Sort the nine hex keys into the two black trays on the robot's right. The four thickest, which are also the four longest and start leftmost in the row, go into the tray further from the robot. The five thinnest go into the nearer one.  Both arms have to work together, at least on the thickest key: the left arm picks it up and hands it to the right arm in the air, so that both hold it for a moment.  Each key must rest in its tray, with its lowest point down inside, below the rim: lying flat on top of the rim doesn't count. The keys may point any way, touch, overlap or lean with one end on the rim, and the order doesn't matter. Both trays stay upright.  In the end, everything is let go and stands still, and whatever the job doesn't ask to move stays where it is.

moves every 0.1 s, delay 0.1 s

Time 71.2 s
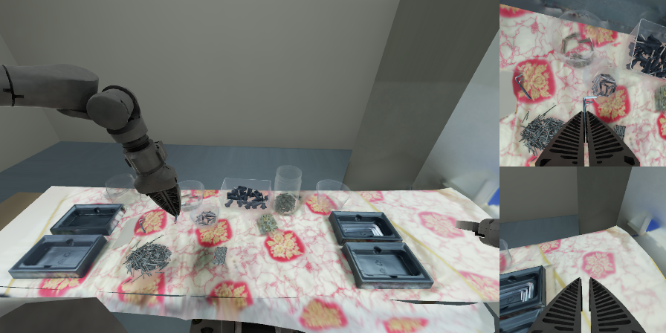C533 R645612339525563573595496470012e613574206 L452622356516599505597483515003e394499289 E500533

R514499495501503500500 L568489484503509499498
R506500498 L568493482503509499498
R503499500 L568497480502509499498
R503499500 L568499478502510498497
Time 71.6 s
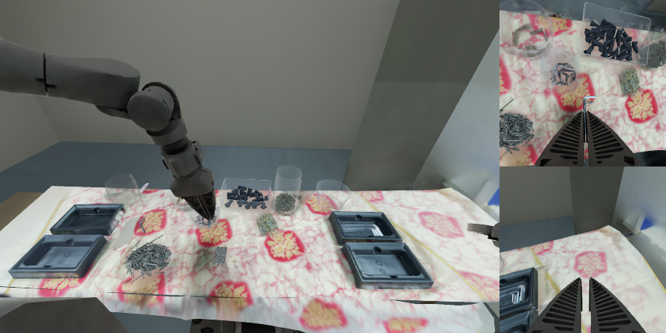C533 R649612337527563573594498467012e612575204 L476618351519598507598481505003e400493294 E500533

R503499501 L568501479502511498498
R502499501 L568502480502511499498e544491526
R502499500 L569503480502512499498e548495526
L569503481502514498498
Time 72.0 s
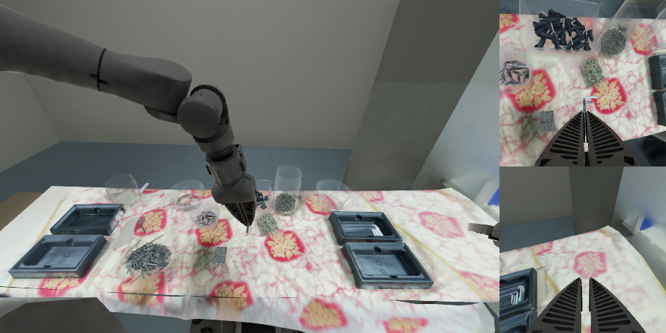C533 R650612337527563573594497467012e612575204 L508617343523597508597478489003e417490305 E500533

L568506482502514498498
L568506484502514498498
L569507485503515497498
L569508486504516497498e548522515
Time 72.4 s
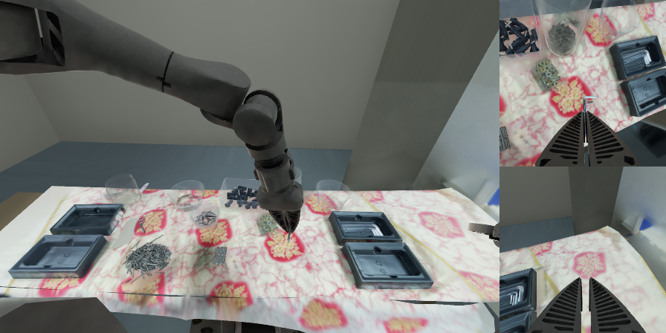C533 R650612337528562573594497467012e612575204 L536617338528596507592475470003e436492314 E500533

L569509485503517498498e549526513
L567513484503517498498
L568513485503518498498
L569513485503518497498
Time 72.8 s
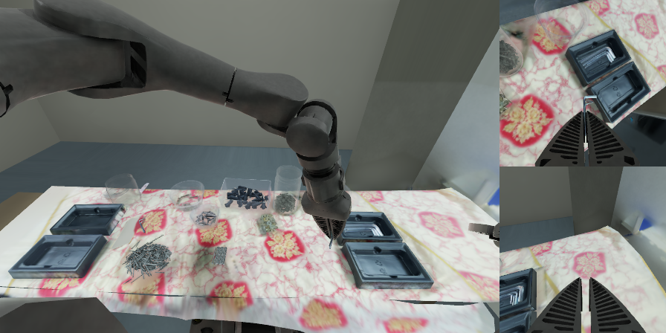C533 R650612337528562573594497467012e612575204 L564620334533594505582474449003e456500319 E500533

L567515486504517497498e555530493
L563518485504516498498e554533488
L547526485501512499498
L534528487501509499498
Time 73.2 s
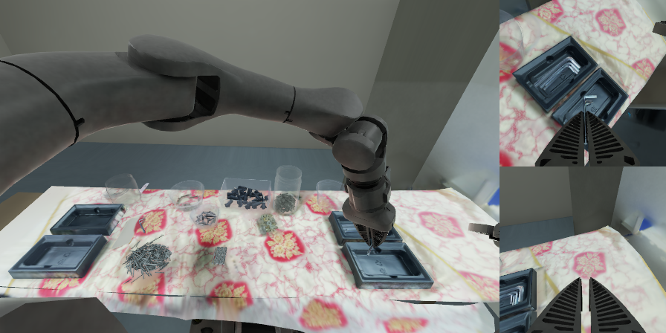C533 R650612337528562573594497467012e612575204 L589625331538592502568474432003e477510316 E500533

L516527493501505500498
L505525494
L500521498e500522502
L501518498e497522503
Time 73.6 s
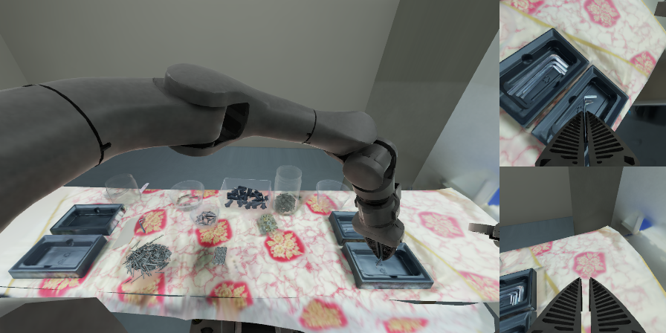C533 R650612337528562573594497467012e612575204 L596635329539592501564474428003e486517313 E500533

L497514497499500500514
L498505499500500500510
L499501501501501500508
hold
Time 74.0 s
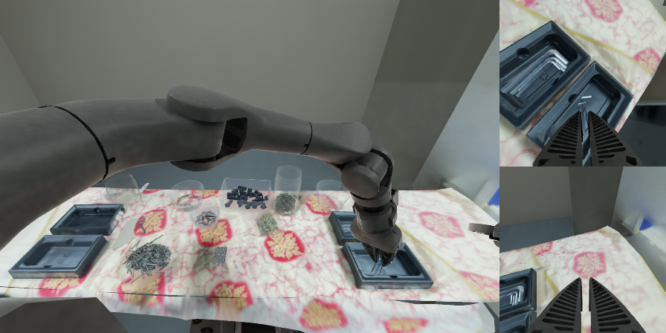C533 R650612337528562573594497467012e612575204 L595639328539592500564473428012e485522314 E500533

hold
hold
hold
hold
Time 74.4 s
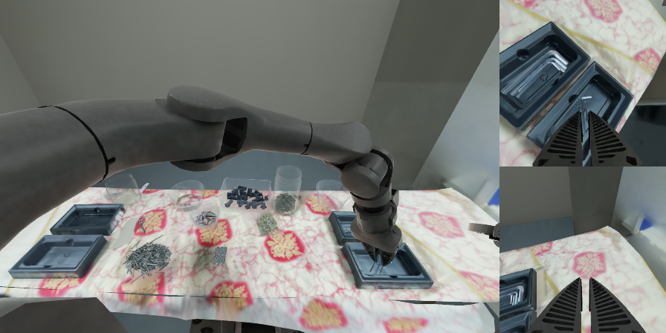C533 R650612337528562573594497467012e612575204 L595639328539592500564473428012e485522314 E500533

hold
hold
L497490501500499501500
L493479501
L479471503499495501500
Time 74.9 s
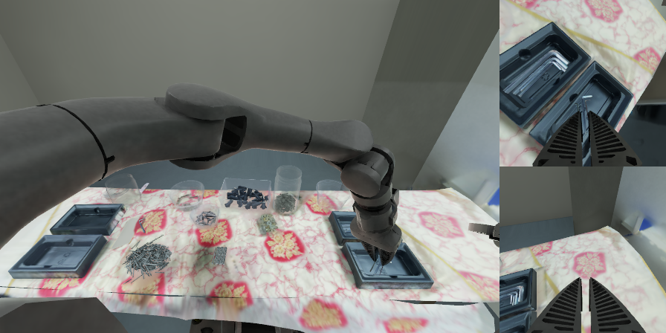C533 R650612337528562573594497467012e612575204 L594637328538592501564474428012e482521315 E500533

L464469507498491501500e457488519
L450472512498488502500e444488519
L439478512497486503500
L434482513497484502500
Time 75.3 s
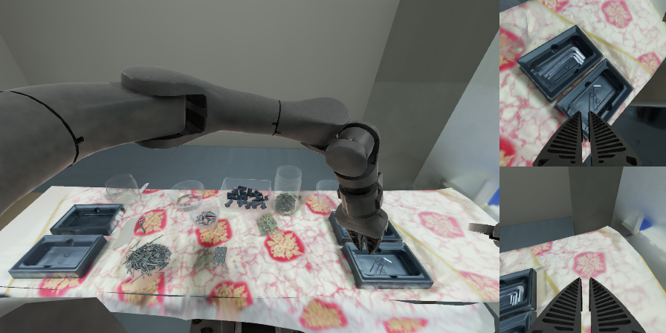C533 R650612337528562573594497467012e612575204 L579626329535594502573474437012e466516320 E500533

L433485514497484502500
L432489513496484503517e445474497
L432490513496484503517e449470491
L434487517498484502509
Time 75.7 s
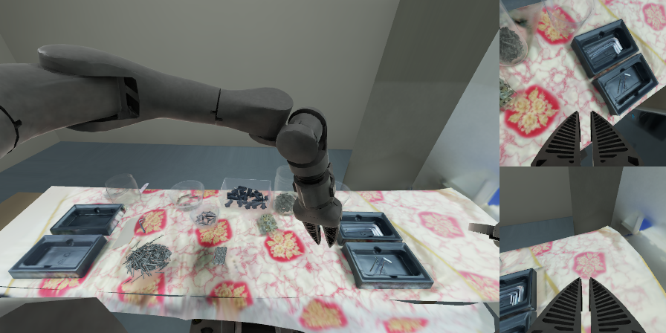C533 R650612337528562573594497467012e612575204 L552622332530595504586475455024e442510321 E500533

L433491516498484503500
L431494515497485503500
L432494515497486502500e454481476
L432495516497486502500e458479473
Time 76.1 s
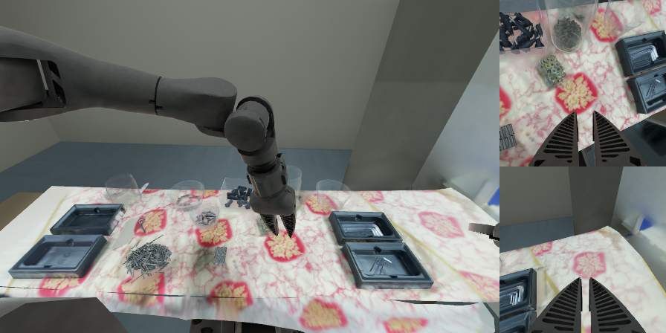C533 R650612337528562573594497467012e612575204 L524621338525597505594477475028e422504314 E500533

L435491519499487502500
L435494518498488502500
L434496517498489502500
L434497519498490501500e470493471
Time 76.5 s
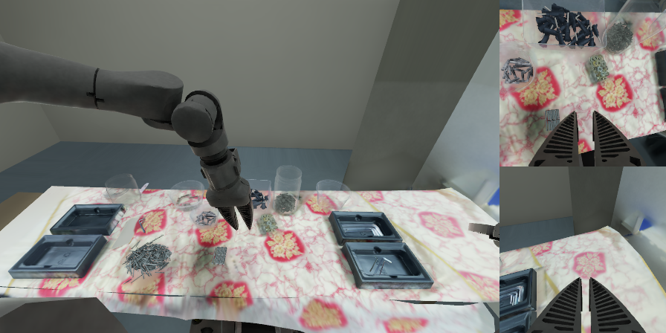C533 R650612337528562573594497467012e612575204 L497620344521598506598480492028e406500303 E500533

L433499521498490501500e476492473
L435495527500491501500
L435497526500492501500
L435501524500492501500
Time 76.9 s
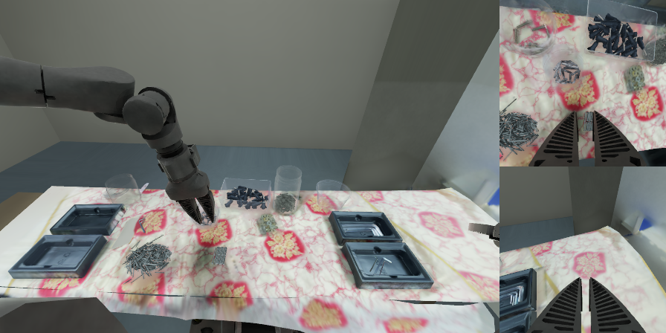C533 R650612337528562573594497467012e612575204 L470621351518598505598482504028e396499293 E500533

L435503523499492502500
L435505523498492502500e498497495
L435507523499491502500e502496500
L436506526499489502500
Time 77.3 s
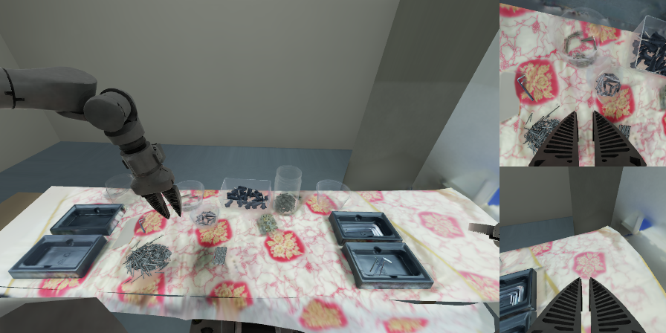C533 R650612337528562573594497467012e612575204 L446624357516599504598484514028e393501288 E500533

L437509525498487503500
L443519519496484504500
L451524515496482504500
L466525511495481504500
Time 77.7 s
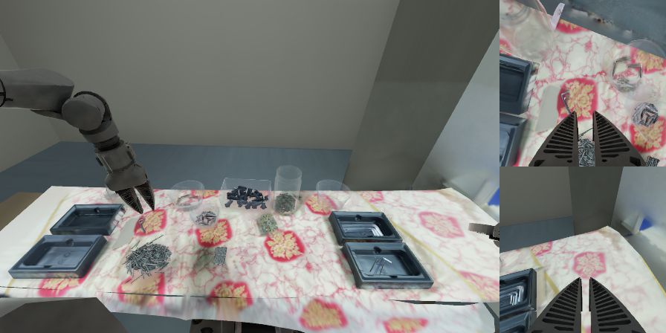C533 R650612337528562573594497467012e612575204 L417629368510599504593489536028e396503293 E500533

L475525508495481504500
L486523506496484504500
L492520503497486503500
L498515501498490502500
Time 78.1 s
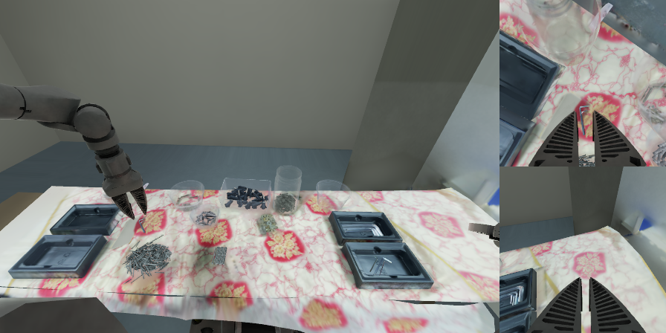C533 R650612337528562573594497467012e612575204 L408638372505600500583496556028e400507299 E500533

L499511500498492502500
L501505500499496501500
L500506496
L500502499
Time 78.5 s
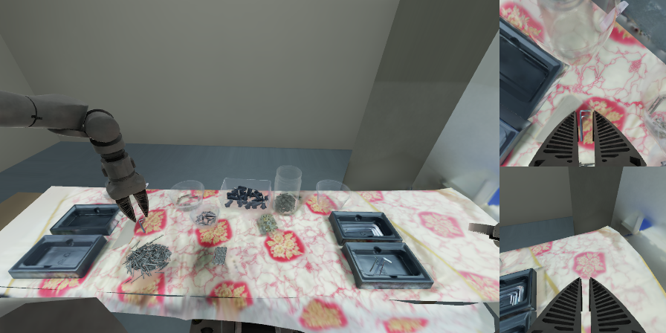C533 R650612337528562573594497467012e612575204 L407642373503600498576499565028e400510301 E500533

hold
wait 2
L500503504
L499506507
L501507504
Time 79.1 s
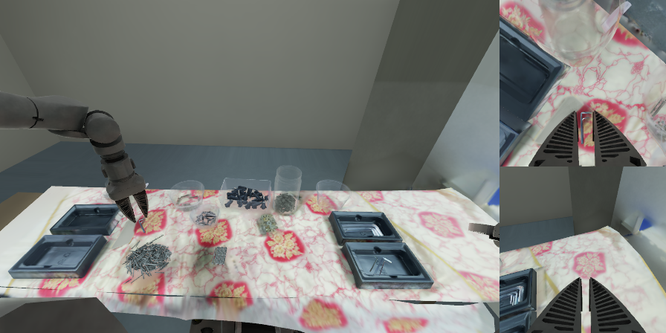C533 R650612337528562573594497467012e612575204 L406643373503600498576499565028e401511301 E500533

L503505500
L503503499
L502502500
L501502500
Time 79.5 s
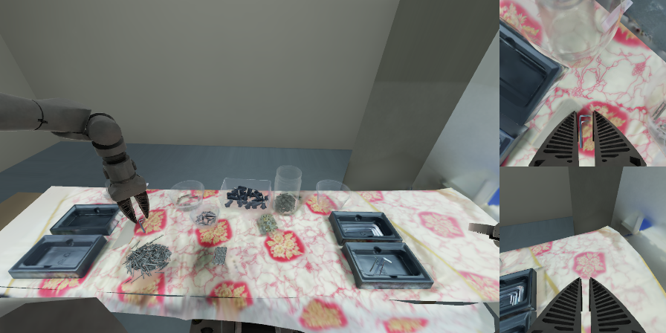C533 R650612337528562573594497467012e612575204 L406645374503600498576499565028e402512303 E500533

L501502500
hold
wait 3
L500500501500500500495
L500500501500499500495
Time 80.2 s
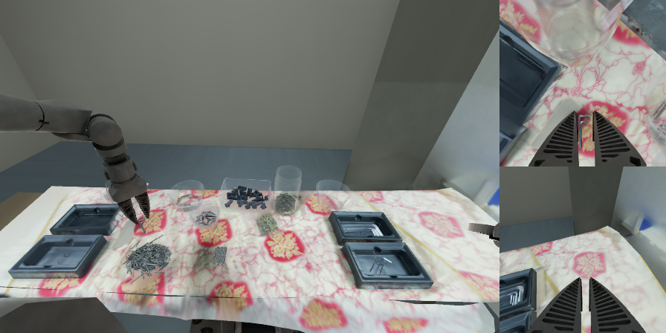C533 R650612337528562573594497467012e612575204 L406646374503600498576499565028e402513303 E500533

L500500501500499500495
L501500500500500500495
hold
hold
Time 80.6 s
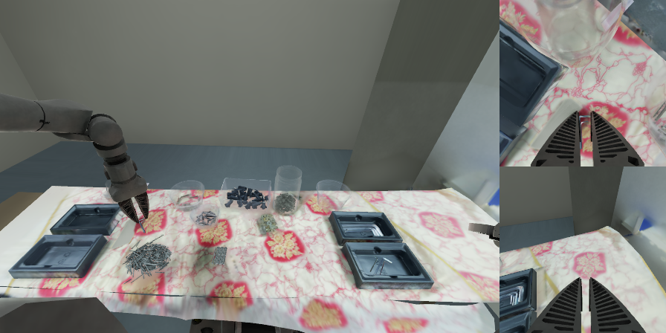C533 R650612337528562573594497467012e612575204 L406646374503600498576499565020e402513303 E500533

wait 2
L500498500
L500496500
L498495499
L495494500
L491496499
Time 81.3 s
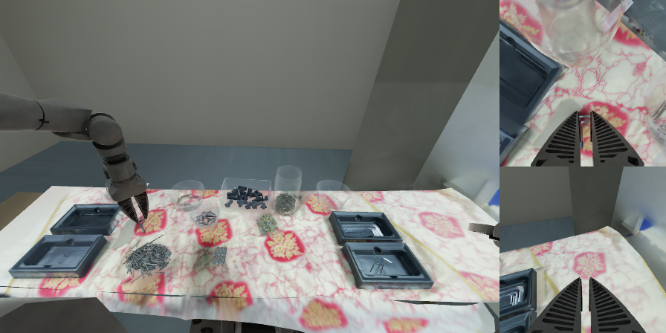C533 R650612337528562573594497467012e612575204 L406645374503600498576500565020e402513303 E500533

L487497499
L488500499
L489502498
L494503498
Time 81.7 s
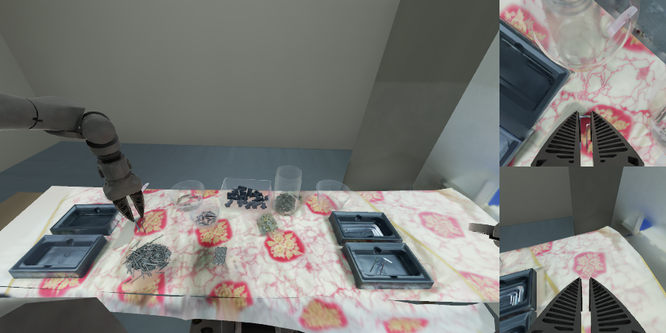C533 R650612337528562573594497467012e612575204 L402644374503600498576499565020e402513303 E500533

L496503498
L497502498499500500512
L498501499499500500512
L500500499500500500507
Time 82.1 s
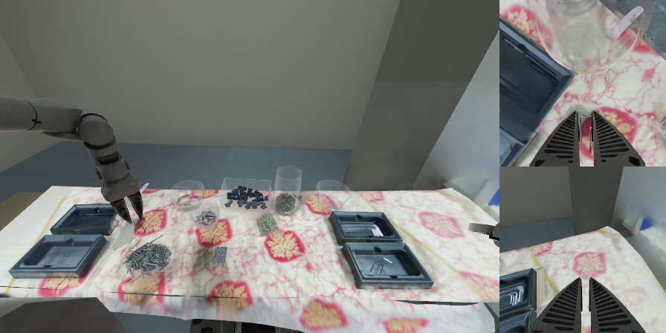C533 R650612337528562573594497467012e612575204 L401645373503600498575499566027e402513303 E500533

hold
hold
L498499501
L502495500
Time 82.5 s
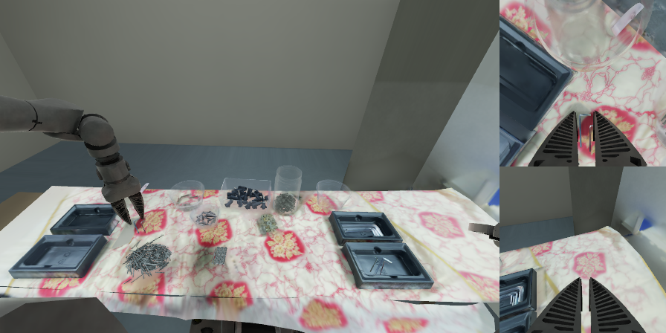C533 R650612337528562573594497467012e612575204 L402645373504600497575499566030e402513303 E500533

L506492499
L511494498500501500495
L515496496500501499495
L514498496500500499495
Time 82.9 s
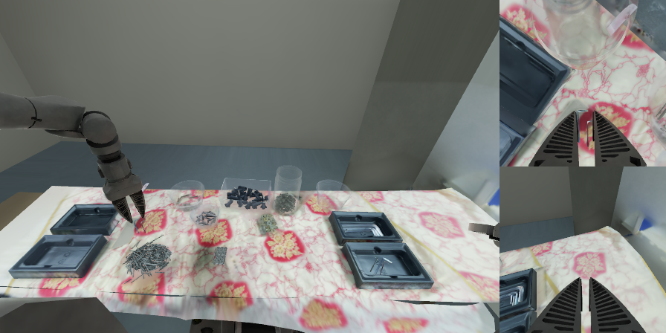C533 R650612337528562573594497467012e612575204 L404643373503600497576500565027e401512302 E500533

L511499497
L507500499
L503500499
hold
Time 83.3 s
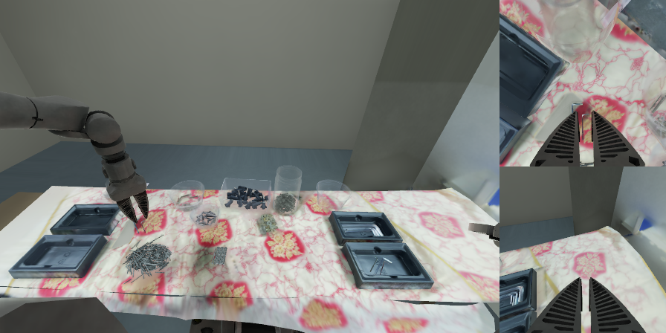C533 R650612337528562573594497467012e612575204 L407643372503600497576499565024e400511301 E500533

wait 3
L502503499
L501506499500499500500
L501507499
L501507498
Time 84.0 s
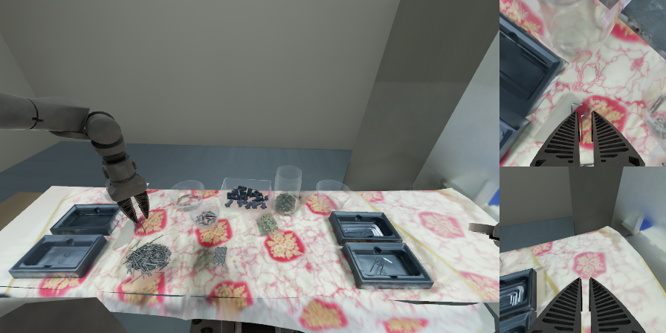C533 R650612337528562573594497467012e612575204 L408643372503600498576499565024e400511301 E500533

L501505499
L500504499
L500504500
L499504500
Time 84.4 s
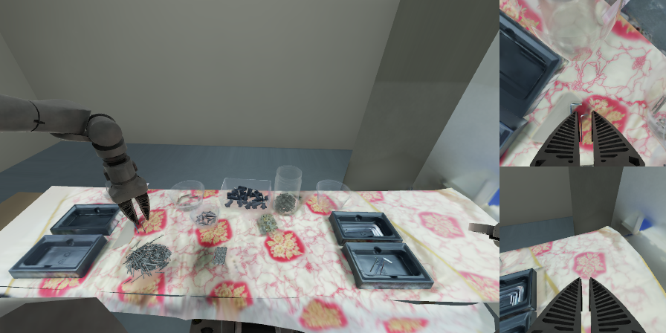C533 R650612337528562573594497467012e612575204 L408645372504600498575499566024e400511301 E500533

L499503499
L500502499
L500502499
L500502499
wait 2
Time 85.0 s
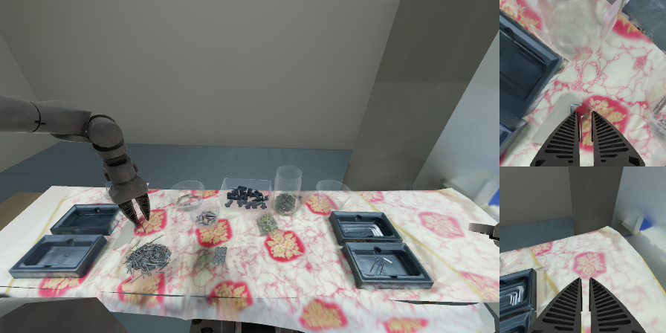C533 R650612337528562573594497467012e612575204 L408646372504600498575499566024e400512301 E500533

L500501500500500500495
L500500500500500500495
L500500500500500500495
L500500500500500500495
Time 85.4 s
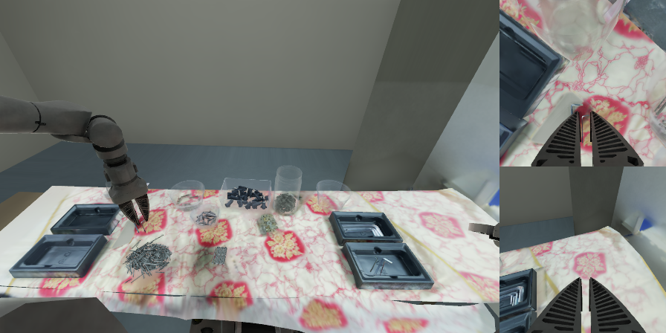C533 R650612337528562573594497467012e612575204 L408646372503600497575499566019e400512301 E500533

L500500500500500500495
hold
hold
hold
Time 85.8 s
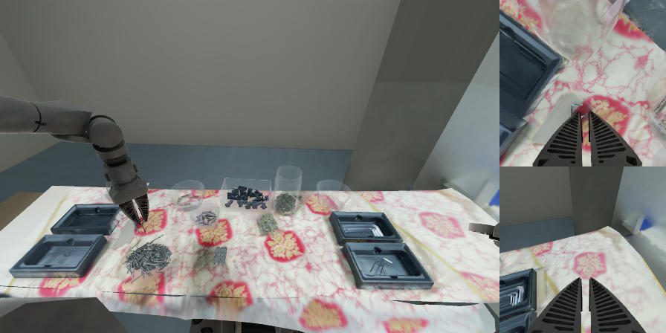C533 R650612337528562573594497467012e612575204 L408646372503600498575499566013e400512301 E500533

hold
L500498500
L500496500
L500493500
L501490502
L504487504
L508484505
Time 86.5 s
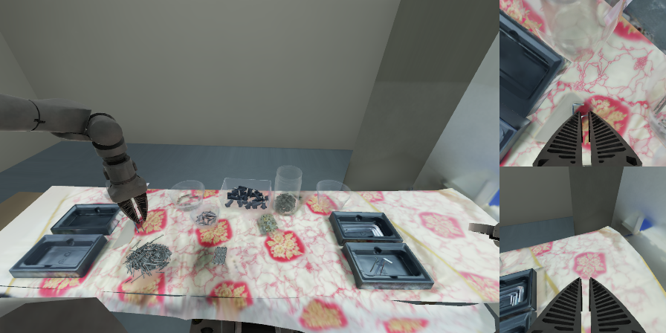C533 R650612337528562573594497467012e612575204 L407643372502600498576500565013e400511301 E500533

L506493500
L502500497
L502500498
L502499499
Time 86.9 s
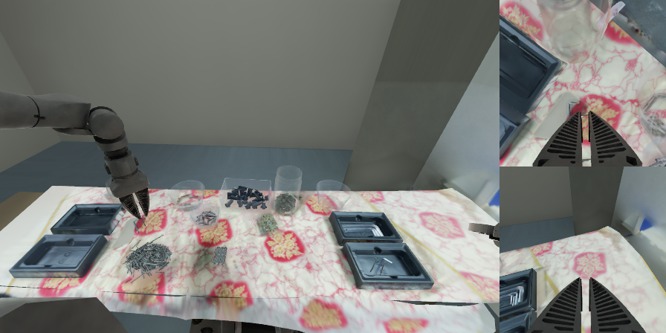C533 R650612337528562573594497467012e612575204 L409641373502600498576500565013e399511300 E500533

L502499499
L502499499
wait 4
L493502505
L485503510
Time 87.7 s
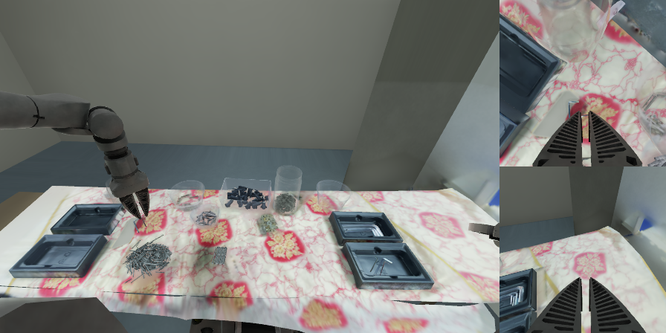C533 R650612337528562573594497467012e612575204 L409640373503600498575499566013e400512301 E500533

L480506515500502500500
L479508517
L481510512
L486510508
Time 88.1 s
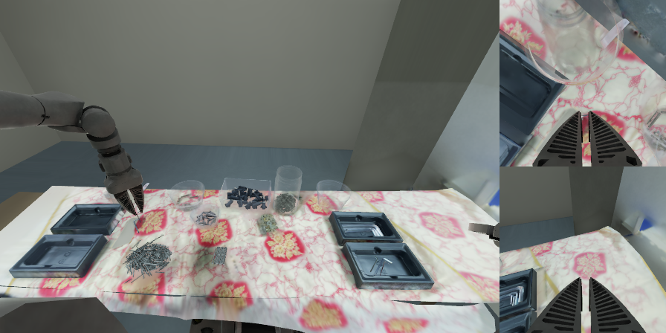C533 R650612337528562573594497467012e612575204 L401642379504600498576498565013e406516307 E500533

L493508503
L497507500
L498504500
L498503500
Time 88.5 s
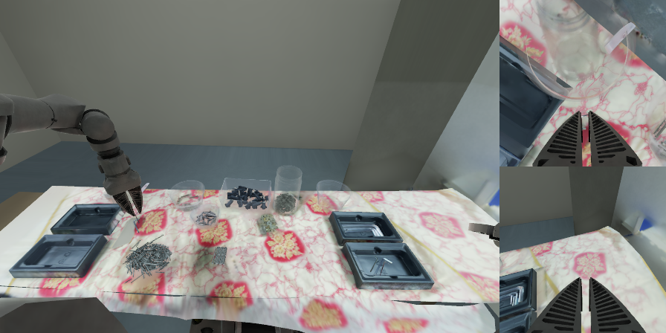C533 R650612337528562573594497467012e612575204 L399645380504600498576498565013e411520311 E500533

L499502500
L499502500
L498501501500501501511
L497501501500501501511
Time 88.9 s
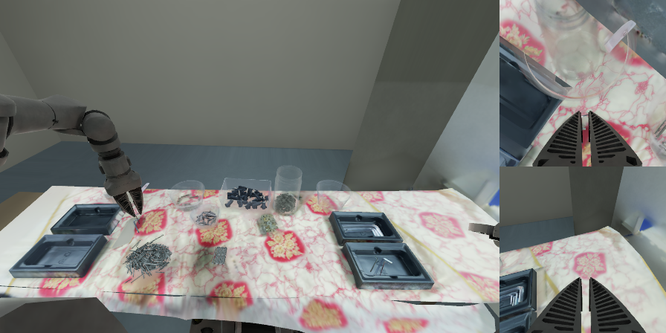C533 R650612337528562573594497467012e612575204 L399645380504600497576499564015e411521311 E500533

L498501501500501501507e497502498
L499501500e496502497
L496504494
L498499501
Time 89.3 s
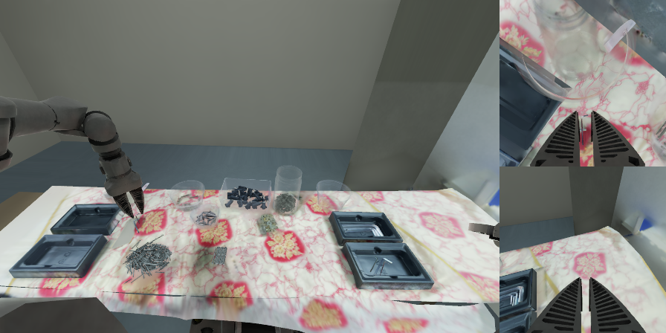C533 R650612337528562573594497467012e612575204 L399646380503600497577499564023e411521311 E500533

L498499501
L501493497
L504487493
L510487488501499500500
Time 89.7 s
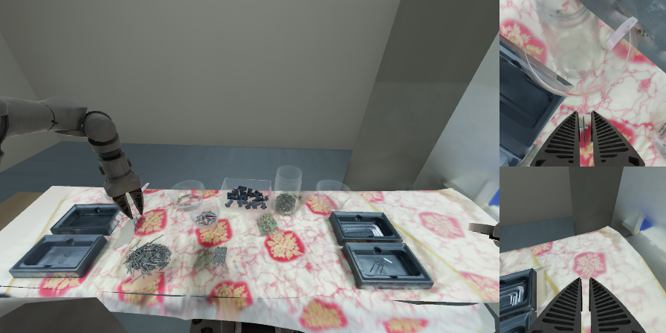C533 R650612337528562573594497467012e612575204 L399645378503600496577500563023e408520309 E500533

L515491484
L513495487501498499490
L509496492501498499490
L505497498
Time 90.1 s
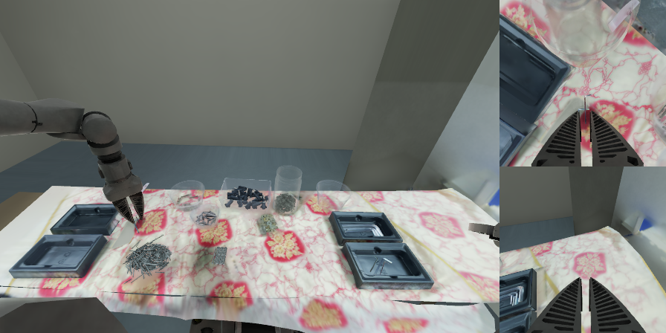C533 R650612337528562573594497467012e612575204 L404644371503600496576500565015e399515301 E500533

L502496503
L501496505
L501496505
L501496505
L501496505
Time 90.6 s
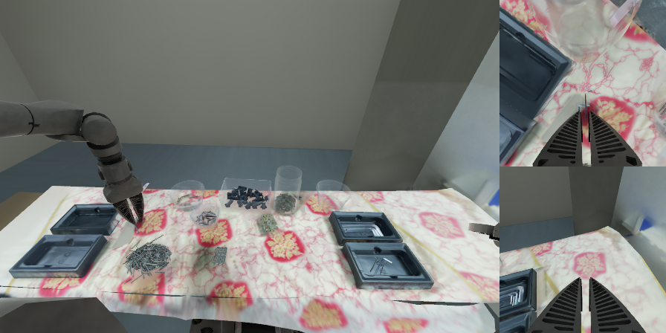C533 R650612337528562573594497467012e612575204 L405644370503600496576500565012e398515299 E500533

L500497503
L499498501
hold
hold
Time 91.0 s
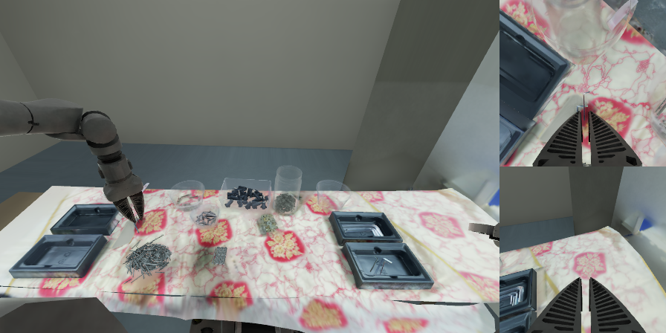C533 R650612337528562573594497467012e612575204 L405643371503600497576500565012e398514299 E500533

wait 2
L501503501
L502506502501501500500
L502506502
L501505500
L500505500
L500504500e505496505
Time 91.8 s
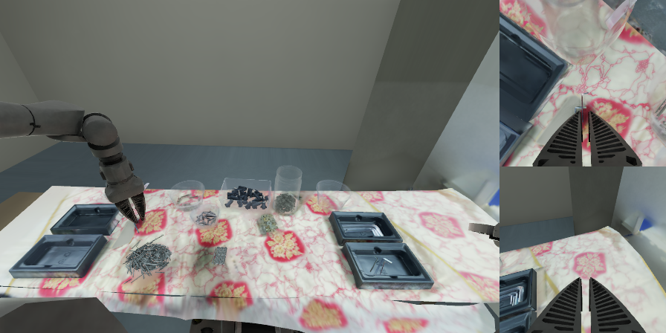C533 R650612337528562573594497467012e612575204 L405645372504600498576499565012e398515299 E500533

L500503501e506494505
L501498504
L501499503
hold
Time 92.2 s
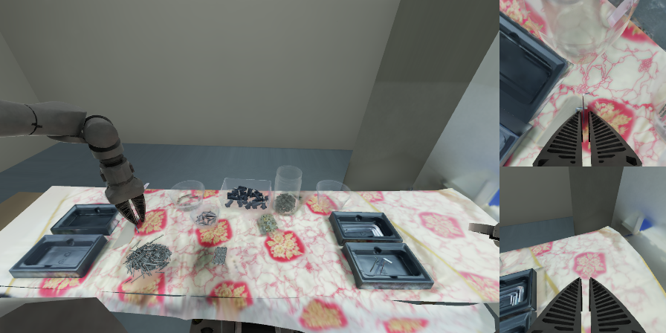C533 R650612337528562573594497467012e612575204 L405646372503600497576499565012e399514301 E500533

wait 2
L500500501500500500493
L500500500500500500493
hold
L501500500500500500505
